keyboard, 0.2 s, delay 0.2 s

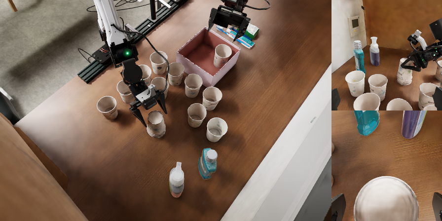R -37 765 366, 47 60 -65, -81 0 -58, 81. L 194 620 617, -45 2 -89, -89 -2 45, 91. Camera 871, 0 89 46, 100 0 0

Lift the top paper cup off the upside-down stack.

R> r1 x6
